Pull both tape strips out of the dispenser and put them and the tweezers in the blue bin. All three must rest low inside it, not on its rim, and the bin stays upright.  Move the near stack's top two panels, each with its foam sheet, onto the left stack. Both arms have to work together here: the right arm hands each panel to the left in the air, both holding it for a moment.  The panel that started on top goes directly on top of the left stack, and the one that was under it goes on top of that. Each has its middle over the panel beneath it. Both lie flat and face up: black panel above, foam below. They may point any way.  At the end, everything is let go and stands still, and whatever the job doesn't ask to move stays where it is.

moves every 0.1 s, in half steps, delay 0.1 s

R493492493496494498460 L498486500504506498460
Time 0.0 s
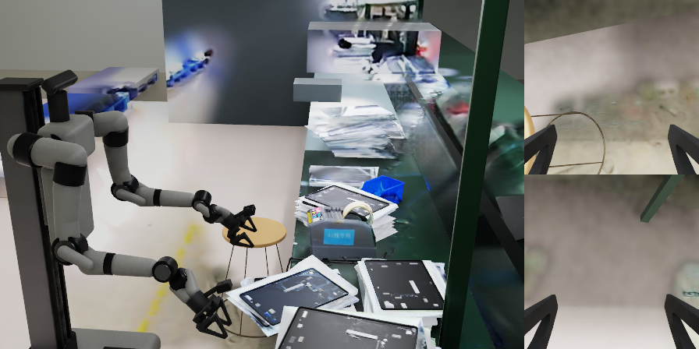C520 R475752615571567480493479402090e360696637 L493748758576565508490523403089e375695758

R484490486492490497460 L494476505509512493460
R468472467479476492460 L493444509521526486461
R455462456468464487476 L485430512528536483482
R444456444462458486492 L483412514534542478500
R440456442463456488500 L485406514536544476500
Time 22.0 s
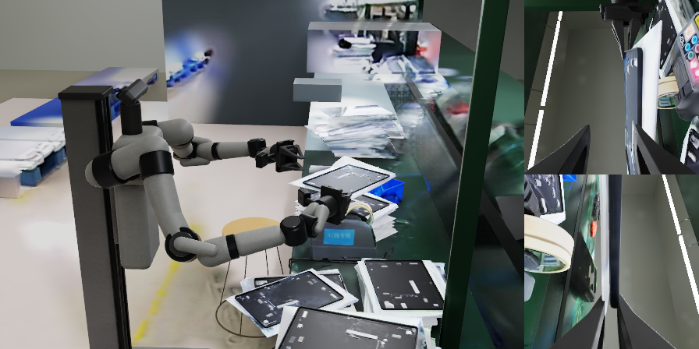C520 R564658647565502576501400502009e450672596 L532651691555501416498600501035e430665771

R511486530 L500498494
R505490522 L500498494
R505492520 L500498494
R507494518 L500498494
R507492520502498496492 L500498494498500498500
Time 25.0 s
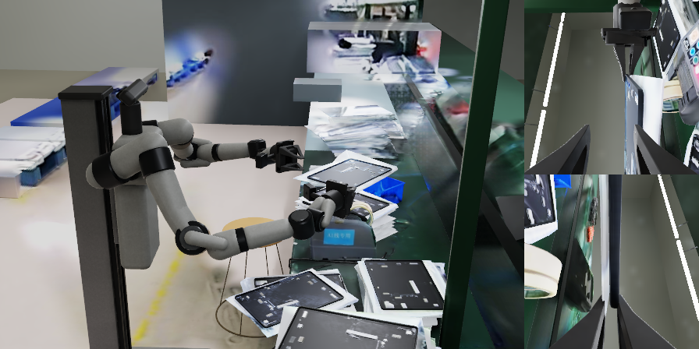C520 R568657655564500577500400501009e455670601 L532650689554500416499600499035e431666769

L508536488494502506500
L511538482492502506500
L508524488
L511506486
L515500481
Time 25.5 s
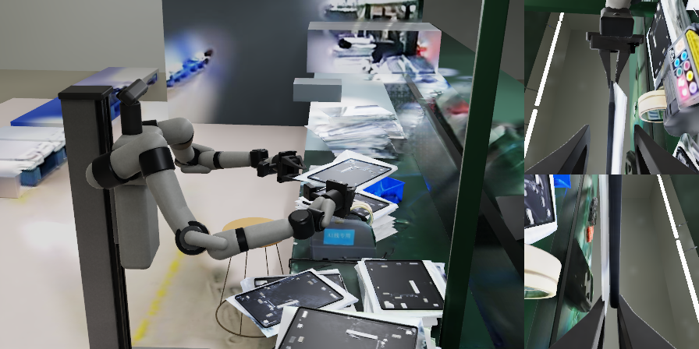C520 R568657656564500577500400500009e455670601 L533657685553499416495600496035e432670766

L513502483
L512504490
L514506489
L514506489
L514506491
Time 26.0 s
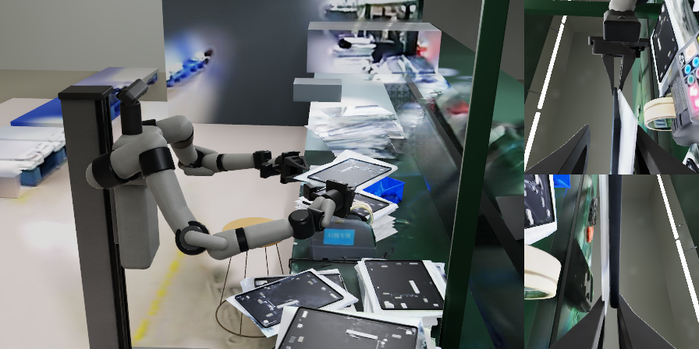C520 R568657656564500577500400500009e455670601 L536656681552498415496600495035e436672763

L512506496
L510506494
L512506494
L508508496
L506508502
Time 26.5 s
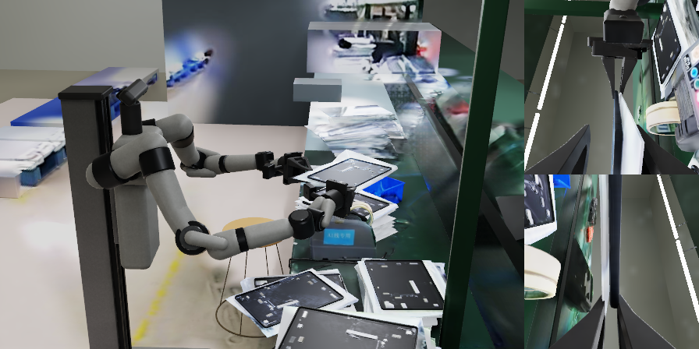C520 R568657656564500577500400500009e455670601 L537655678553498415497600495035e438672761

L504508504
L504508504
L504508504
L504508504
L504508504
L502506502
L500504500
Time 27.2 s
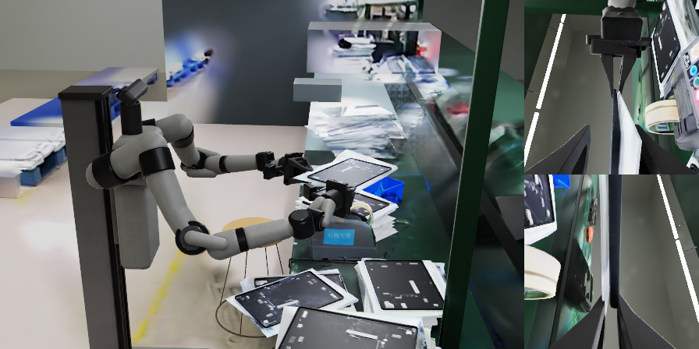C520 R568657656564500577500400500009e455670601 L538656678553498415496600496035e438672761

hold
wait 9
L500502500500500500465
L500502500500500500465
L500502500500500500480
R500506500 L500500500500500500490
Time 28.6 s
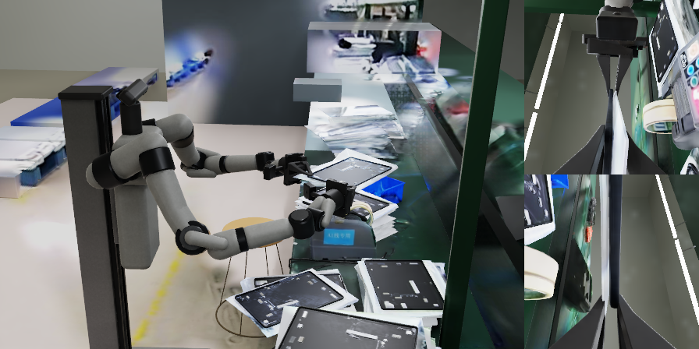C520 R568656656564499577500400499009e455670601 L538657678553499415496600496011e438672761

R500506500 L500500502500500500490
R500506500 L500500502500500500490
R500506500
R500506500
R500506500
R500506500
R500506500
R500506500
R500506500
R502506500
R502506500
R500506500
R500506500
R500506500
R500508500
R500506498
R500506498
R500508500
R500508500
R500506500
R500506500
R500508500
R500508500
R500506498
R500506498
R500508500
R500508500
R500506500500498502528
R500504500500498502528
R498500500500498500521
R500510498
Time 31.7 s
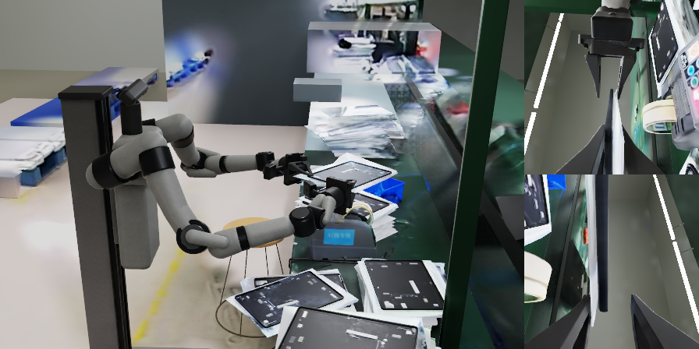C520 R568654656563499578498400499034e455669601 L538657678553499415495600496010e438672761

R494516490
R489518484
R477518469 L509492514500494498491
R468518455 L519482527500488498491
R462522439496504504500 L528488543502476498491
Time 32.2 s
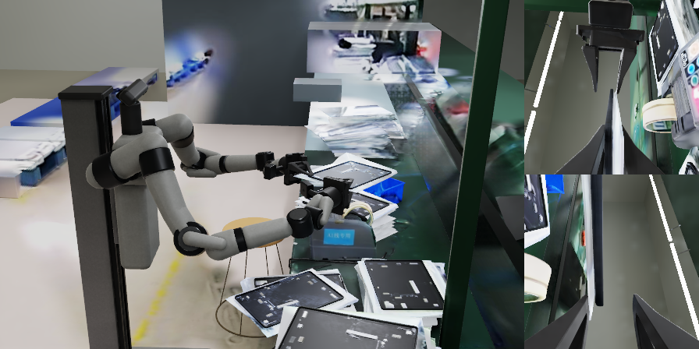C520 R564654654562497578498400498036e453671599 L539656679555499416495600496010e438673761

R458528438496506504500 L530500549504470496491
R455538436496508506487 L519536535504474498491
R459546434496510506487 L513562524502478498491
R459548436496512506493 L509566518502480498491
R460546438498512506500 L506560512500480500491
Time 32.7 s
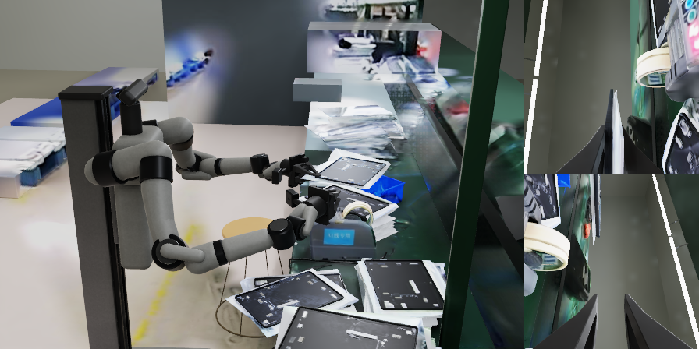C520 R554656640566498576498400499022e440676590 L545663689572501431498600499010e433676761

R456544440498512506500 L506552510500482498491
R458544438498512506500 L506552510500482496491
R472534461500508504500 L504530508500488498491
R472534459500508504500 L504532508500492500491
R462534449500508504500 L506532506500490498491
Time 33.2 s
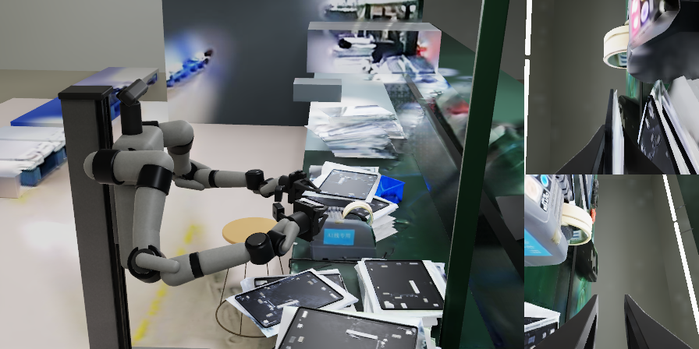C520 R544663628571499570499400500022e427680584 L546675691581501441498600499010e429682758

R458536438498512504500 L508540510500488498491
R473536465498506504500 L502530504500494500491
R471534467500506504500 L502522502500496500491
R462530449498510504500 L504516502500496496491
R454540440498510504500e437504486 L504522506500494498491
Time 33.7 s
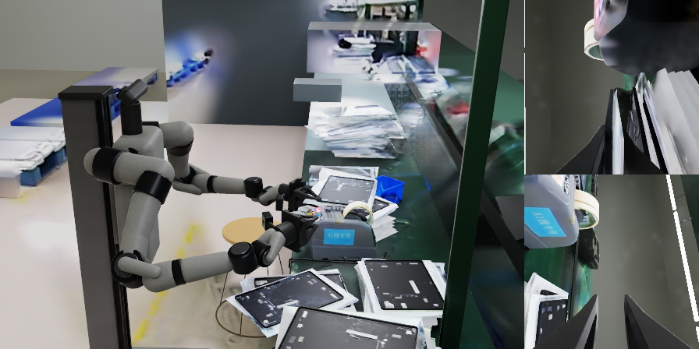C520 R536666617576499565499400500022e417682582 L547682693584501446498600500010e428684756

R469536467500504504500e462500489 L502518502
R469532469500504504500 L500516498
R460528457498508504500 L502514500
R454534444498510504500 L502516500
R467536469500504504500 L500510500
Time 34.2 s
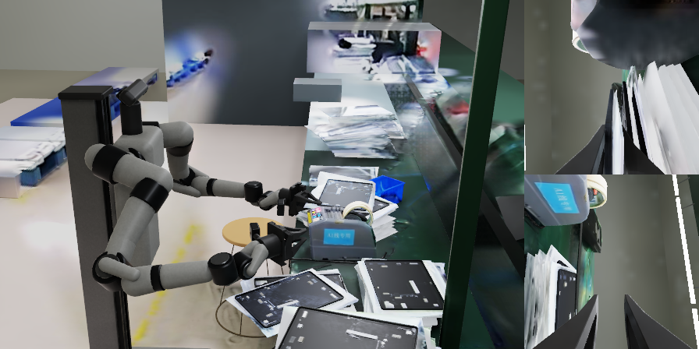C520 R528670605581500559499400500022e406683581 L548687694586501448498600500010e427685755

R469534469500506504500 L500510498
R462534453498510504500 L500514498
R454538442500512504500 L500518498
R471534469502506504500 L498510496
R473532467500508502500 L498510496
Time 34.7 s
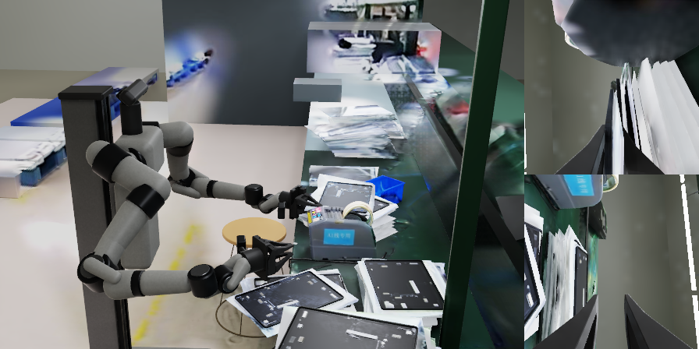C520 R519676595585501553501400501022e396685583 L549689695586501449499600500010e427686754

R464534453500510502500 L498512496
R456546440498514504500 L498512496
R471540463500508506500 L498510494
R473536465498510504500 L498510496
R466538455498512502500 L498510494
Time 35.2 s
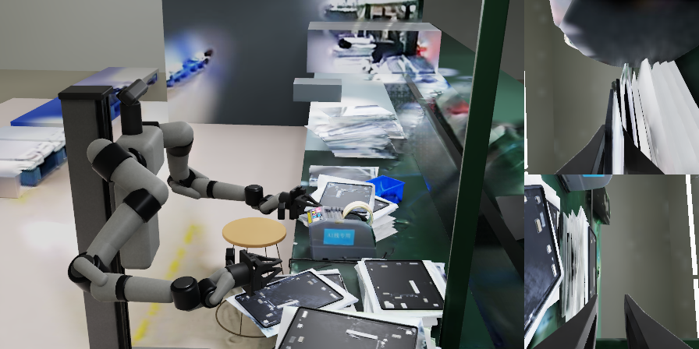C520 R512681586589501546501400500022e389686586 L548689695586500449500600499010e427686754

R458548442498516504500 L498510496
R471542463500510506500 L498508496
R473536465498510504500 L498510496
R466538455498512502500 L498508496
R458548440498518504500 L498508496
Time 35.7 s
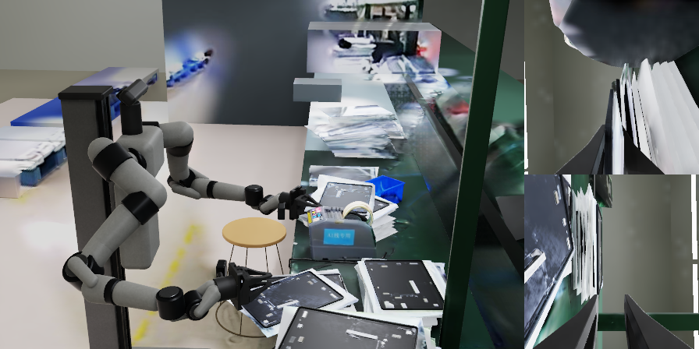C520 R505687576593500537500400500022e385688590 L548689695586500449500600499010e427686754

R471542463500512506500 L498508496e496512490
R475534469500508504500 L498510496e496512490
R475532463498510502500e499518522 L500508496
R472534459498512504500e501520526 L500508498
R477532469500510504500 L498510498
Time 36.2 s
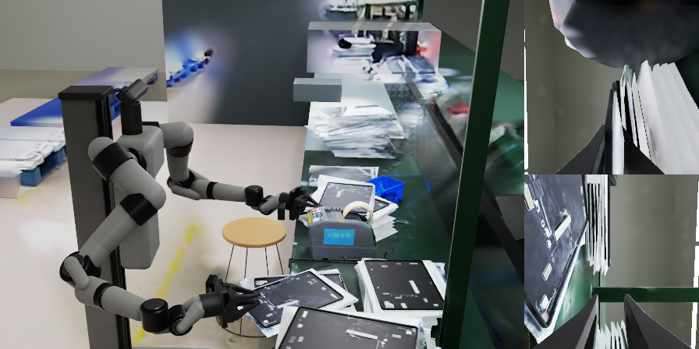C520 R498694566596501527501400500022e382690594 L548689694586500449500600499010e427687753

R483526475498506504500 L498508498
R485522481496504504500 L498508498
R487518484498504504500e505514516 L498510498
R487518484e507516518 L498508498
R489522482498506504500 L498508498
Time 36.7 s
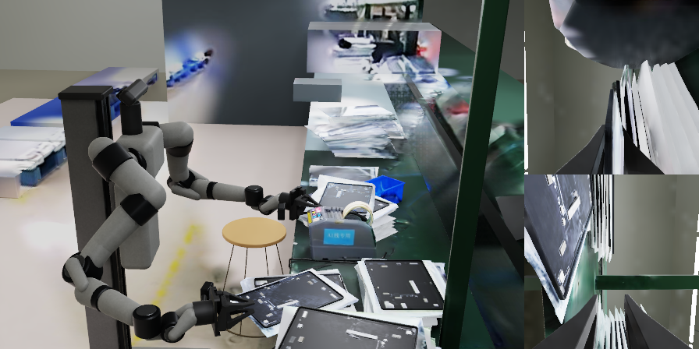C520 R495697561597501523501400500022e382692597 L548689694586500449500600499010e427687753

R489518484498506504500 L498510498
R487518486 L500508498
R489518484 L498508498
R491516486e504508508 L498510498
R494512494e504510510 L498510498
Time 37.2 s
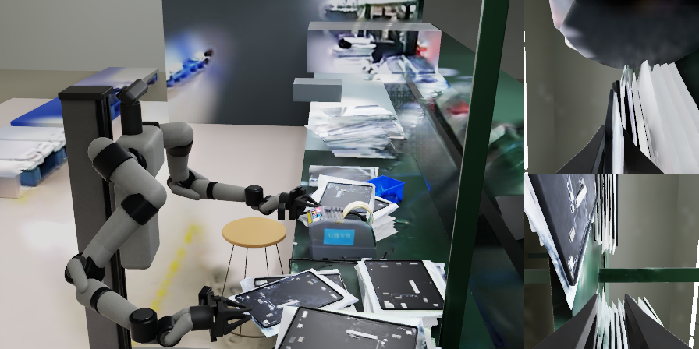C520 R494699559598502520502400499022e383693599 L548689694586500449500600499010e427687753

R496510496 L498508498
R496514496 L498510498
R496514496 L498508498
R496514496 L498508498
R496514496 L500508498
R496514496 L498508498
R496510498 L498508498
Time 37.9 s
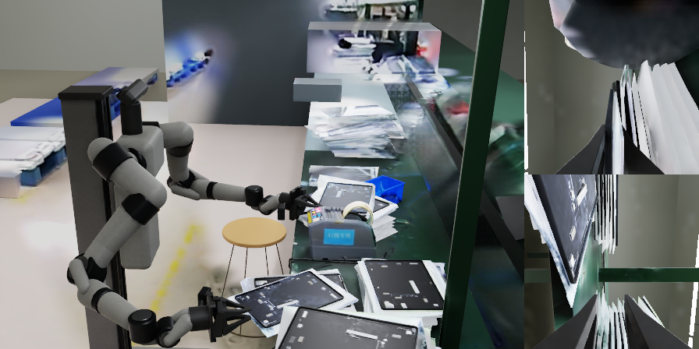C520 R493699558598502520502400500022e384694600 L548689694586500449500600499010e427687753

R498508498 L498508498
R498506498 L498510498
R498506500 L498508498
R498504500 L498508498
L500508498
L500508498
L498508498
L498508498
L498508498
L498508498
L498510498
L498508498
L498508498
L498508498
L498508498
L498508498
R504510502 L498506498500500500531
R508518504 L498504498500500500531
R516536507 L500500500500500500524
R522546511502496498500 L502496500500500500505
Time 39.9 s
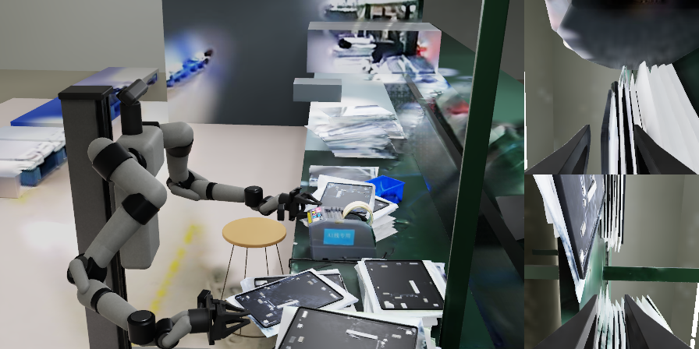C520 R493702558598504520504400502022e385694600 L548690694586500449500600499036e427688753

R527540513 L496500504
R529524513e534516511 L492504508
R531510517e533518517 L481506517
R531504519 L473504523
R519506515 L479502519
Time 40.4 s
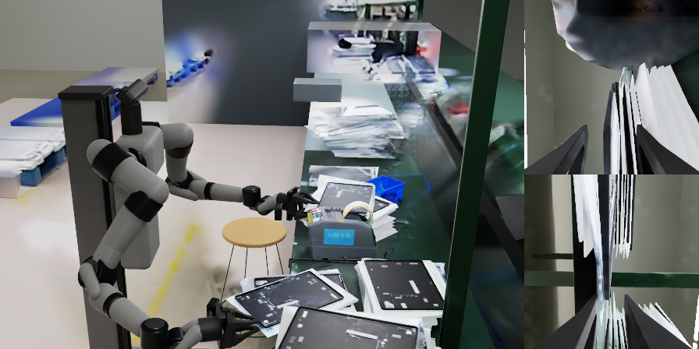C520 R499708560598503521503400501022e391697601 L545690694585500448500600499039e425688753

R516506511 L483502517
R516506507 L483500517
R516504511e521512513 L485500517
R514504509e521512515 L487502515
R512502510 L489500514
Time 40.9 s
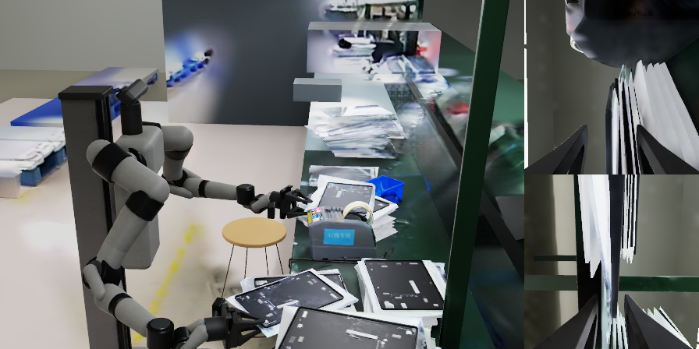C520 R502710563598503521503400500022e393698603 L540690697585500447499600499039e420687757

R508500504 L492498512
R510502506 L492500512
R512502508 L491500514
R512500506 L493500514
R508502506 L498500510e492506498
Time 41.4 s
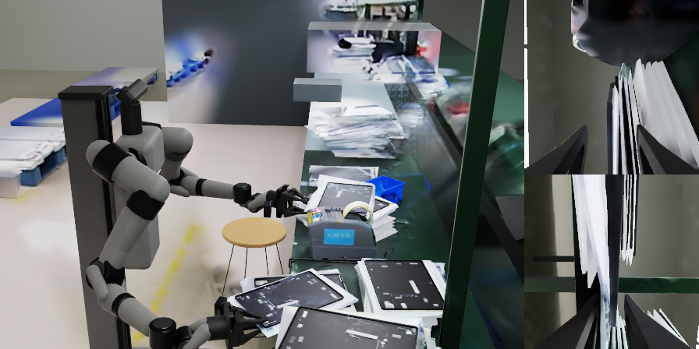C520 R503709563598503521503400500022e395699604 L537690699585500447499600499039e417686758

R506504504e510506508 L502500506e496506496
R506504504e510506508 L504500506
R506502504
R504502502
R504502502
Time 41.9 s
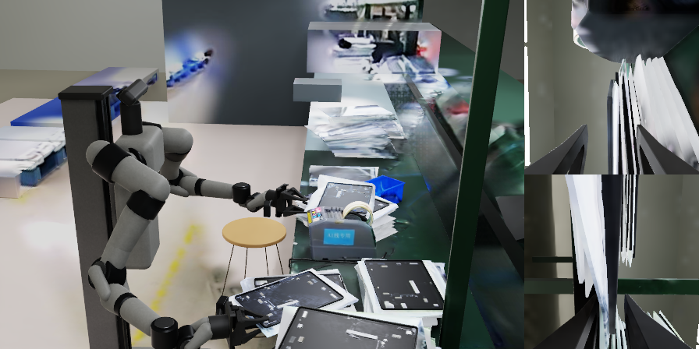C520 R504709564598503521503400500022e396699605 L537689700586500448500600499039e416686758

R502504502
R502504502
R502502502
hold
hold
R502502504
R502502504
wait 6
R500502498500500500479
R500502498500500500479
R502502500500500500492
R500504500500500500493
R498504500498500500493
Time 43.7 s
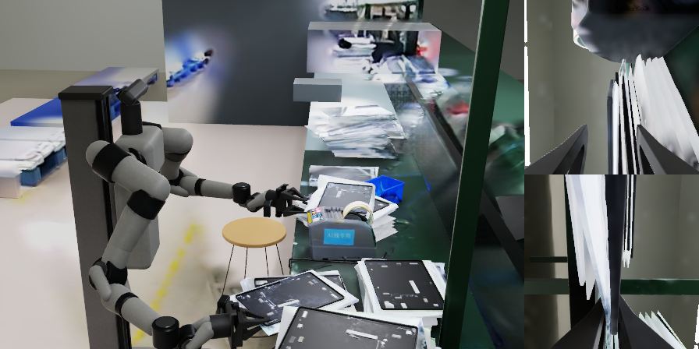C520 R505708564598502521502400500009e396699605 L537689700586500448500600499039e416686758

hold
R498508500
R498508500
R498506500
R498506500
R498508500
R498508500
R498508498
R498508498
R498506500
R500506500
R498508500
R498506500
R498506500
R498508498
R498508500
R498506500
R498506500
R498508498
R498508500
R498506500
R498508500
R498508500
R498508500
R498508498
R498504498 L498502500
R498498500 L496500500
R498486500 L492500500
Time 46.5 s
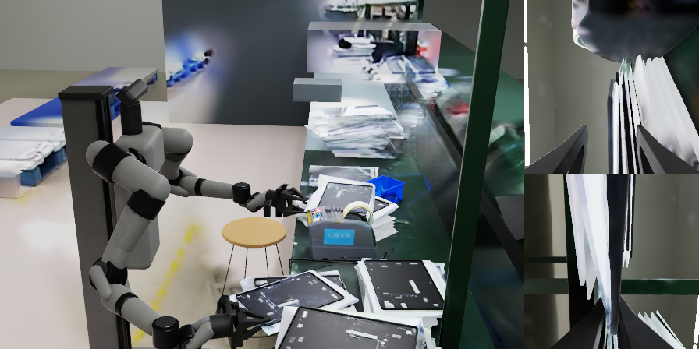C520 R505708564598502521502400501009e396699605 L537689700586500448500600499039e416686758

R498476500502500500493 L490496498500502500500
R496466498 L486496501
R496458496502500494493 L482498503502504502500
R492442494502500492493 L476494501
R490432494502498492493 L476494501502504502500
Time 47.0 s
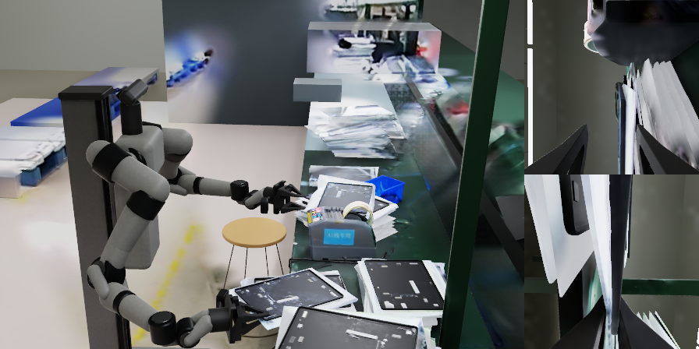C520 R504703564598504521504400500009e395699605 L535686700585498447501600499039e414685760

R506428512502498492493 L474492495500506502500
R523432531500496494493 L476492499500506502500
R519452525502498494493 L482498497
R523458525502498494493 L486500495502504504500
R533456535504498496493 L488496494502504504500
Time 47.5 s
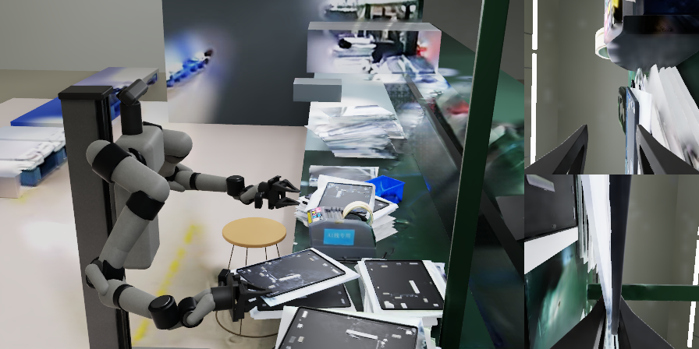C520 R506690567597502522502400501009e394699605 L530682699583498444501600498039e412683762

R534448541504494494493 L490490496
R534442539504494494493 L492492496500506502500
R536446539 L492492494500506502500
R534448541502496494493 L494490494502506500500
R534446541504496492493 L498486492502506500500
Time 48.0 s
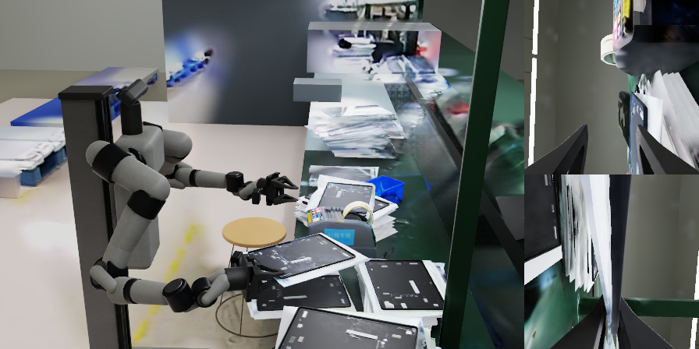C520 R515681577597503525503400501008e397700606 L529678698581499441500600498039e411682764

R536448541504496496493 L502484492502506502500
R532450541502494496493e520500491 L502480492502506500500
R532446541504496494493 L502478492502506500500
R536450545504496496493 L504482492502508500500
R532454545502494494493 L504482492502506500500
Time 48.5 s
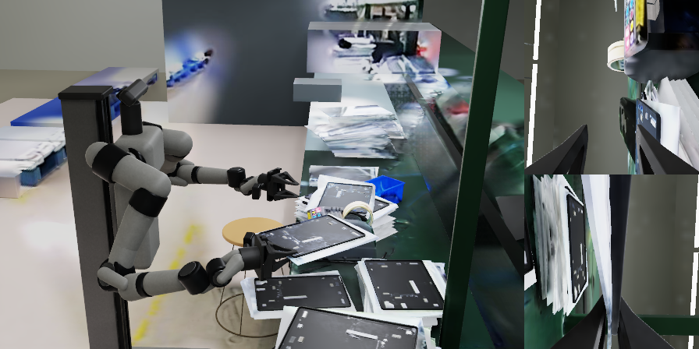C520 R523672586596502528502400500008e402700606 L529674696578499438500600498039e414680765

R532458541500496494493 L504482494502506500500
R536462547 L504482494502506502500
R530464547502496498493 L506482496e510500500
R530462545502496496493 L506484496502506500500e512502500
R536468549502496496493 L506482494500508500500
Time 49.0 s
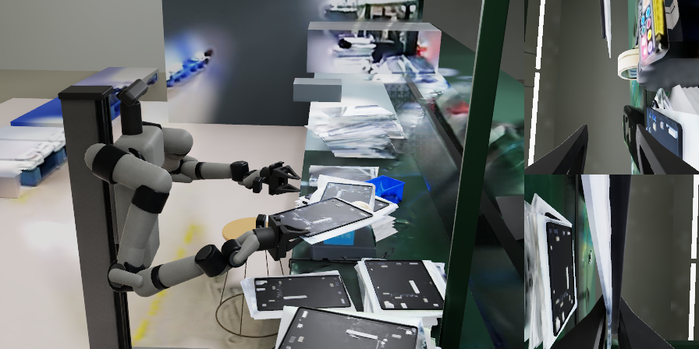C520 R531664597595502531502400501008e409700606 L530669694575500434500600499039e417678766

R530472549502496496493 L508482498
R528470549502496496493 L506482496500504500500
R534476555 L506482494500506500500
R528480553502496496493 L506484494
R526478551502496494493 L506484496500504502500
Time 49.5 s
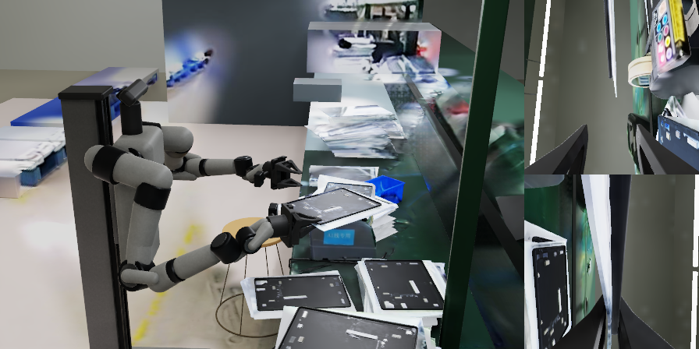C520 R540661612594503534503400501008e417700608 L532662693572499430501600500039e421676767

R532482555502498496493 L506484494500506502500
R528482557504496496493 L506486494
R528484551504496494493 L506486494500506500500
R534488553504498496493 L504486490500506502500
R530488553504498496493 L504486494500506502500
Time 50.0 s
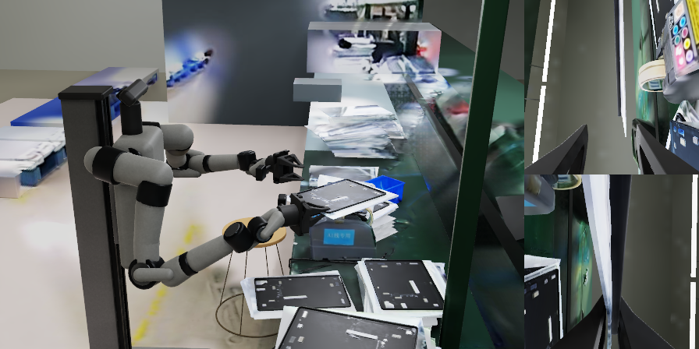C520 R547660624593502536502400502008e422699611 L533658691569499427501600500039e424674767

R528486553504498496493 L504486494
R532482555504498494493 L506490494500506502500
R528484555504496494493 L504492492
R530484551504496494493 L504492494
R534484555504498496493 L502494494500504502500
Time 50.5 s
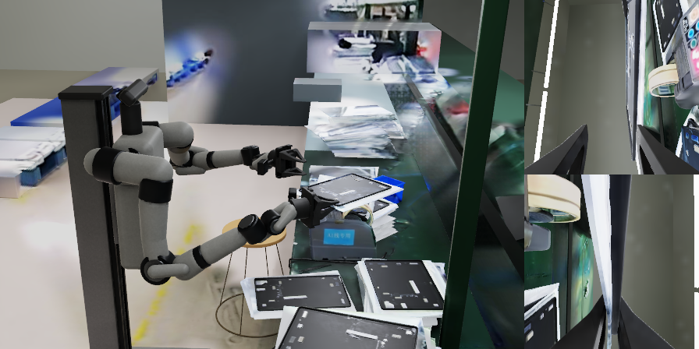C520 R555660637592502538502400501008e429698616 L534653690566499425501600500039e427672767

R528482555504498496493 L502494494
R524480545504498496493 L502498498
R523482535504498494493e526488503 L500502496
R519484535504498494493e522490501 L500504498500502502500
R513484530 L500502496
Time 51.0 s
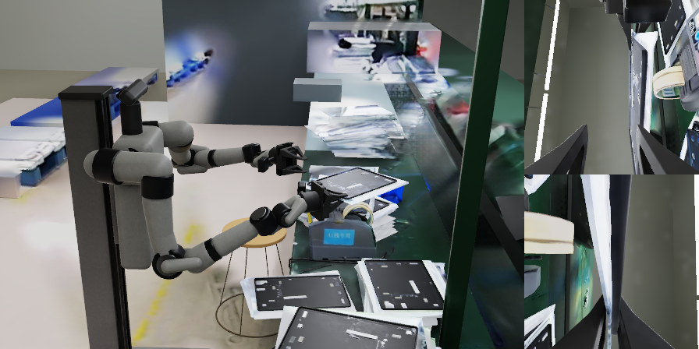C520 R562660649592502540502400501008e436696619 L534651689565499424501600500039e428671767

R511486522 L502504498
R509486516 L500506498
R507486516502498496493 L500506498
R507486514 L500506498500502502500
R507486516 L500506498
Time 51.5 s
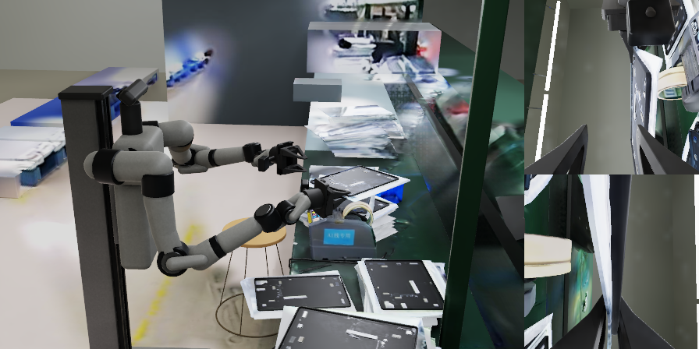C520 R564660654591503541502400501008e439694620 L534650689565499424501600500039e429671767

R507486516 L500506498
R507486516504498496493 L500506498
R504486510504498496493 L500506498
R500486506504500496493 L500506500
R498486504504500496493 L500506498
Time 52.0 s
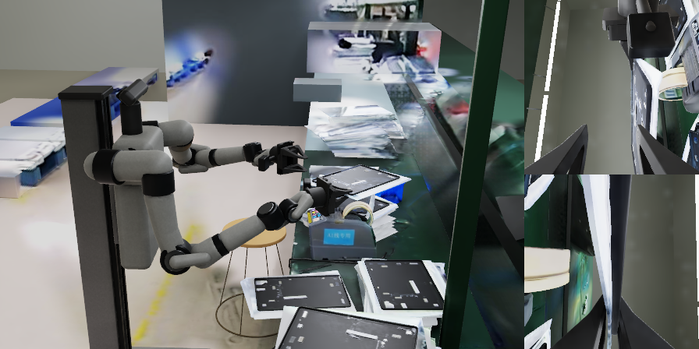C520 R566660656591503541502400502008e440693621 L535650689564499423501600500039e429671767

R498486504 L500506498
R498488504 L500506500
R498488504 L500506500
R498488504 L500506500
R498488502 L500506500
R498488502 L500506500
R498490502 L500506500
R500490502 L500504500
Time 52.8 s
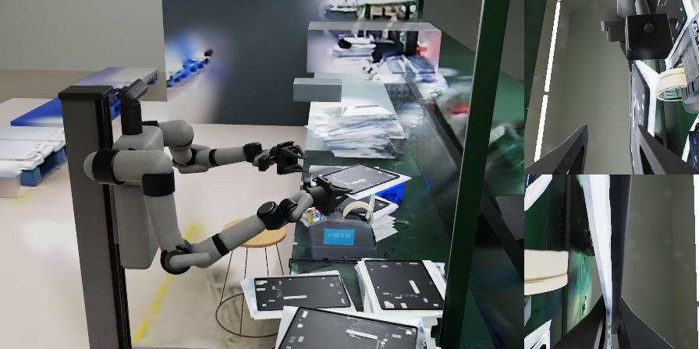C520 R566660656591502541502400501008e440693621 L535650689564499423501600500039e429671767

R498490502 L498504500
R498492502 L500504500
R500494502 L500504500
R500494502 L500504500
R500494502 L500504500
R500494502 L500504500
R500496502
R500496502
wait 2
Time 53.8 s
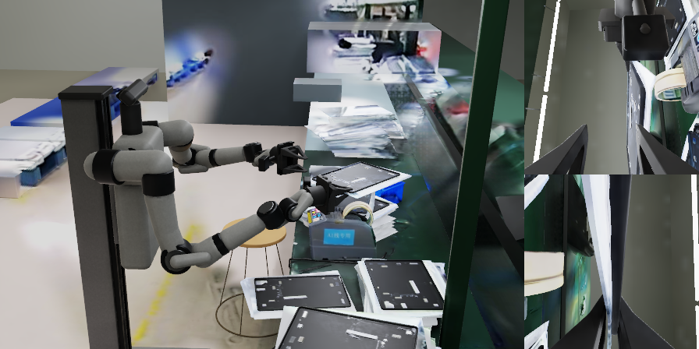C520 R566659657591501541501400500008e441693621 L535650689564500423500600500039e429671767

hold
hold
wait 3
L502508496
L504514492500500502500
L511526486500500504500
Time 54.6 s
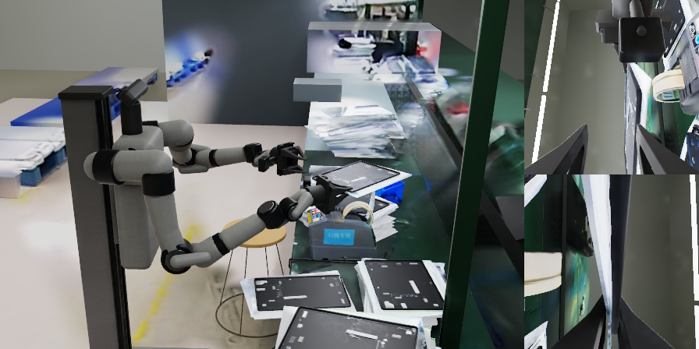C520 R566658657591501541501400500008e441693621 L535651688564500423499600499039e430671767

L519534481
L523528479
L523514477500498500500
L523498475
L521496479
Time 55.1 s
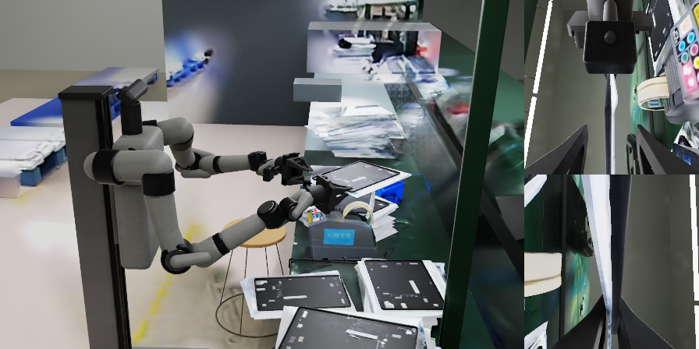C520 R566658657591501541501400500008e441693621 L539658681563502422496600500039e434674763

L518496487
L516498491
L514500491
L516500491
L516500491
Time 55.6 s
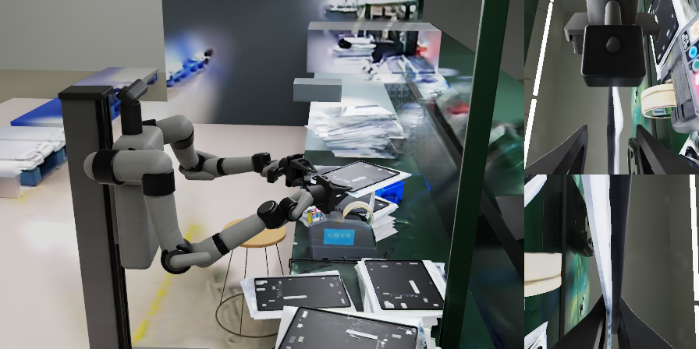C520 R566658657591501541501400500008e441693621 L542658678563502422497600500039e437675760

L510498496
L510500496
L512500494
L508500496
L506498502
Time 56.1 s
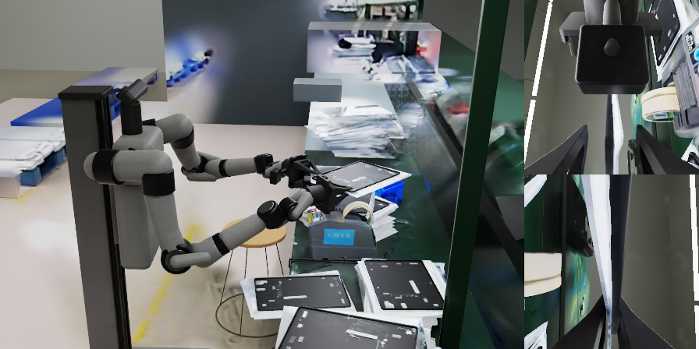C520 R566658657591501541501400500008e441693621 L543658676563502422496600500039e439675758

L504500502
L504500502
L504500502
L504500502
L504500502
hold
L502502502500500500461
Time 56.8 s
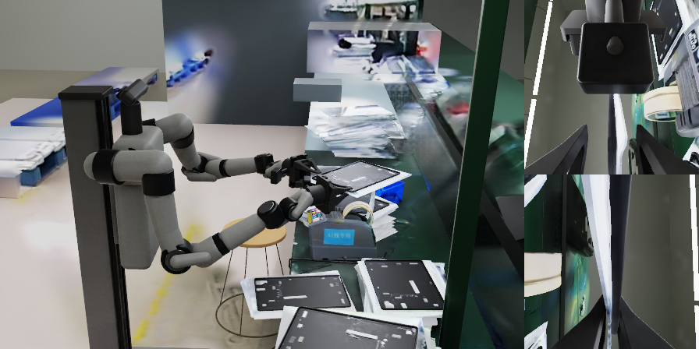C520 R566658657591501541501400500008e441693621 L544657676563502423497600500039e440675758

L500502502500500500461
L500502500500500500477
L498500500500500498492
R500504500 L498500500500500498492
L498500500498500500492
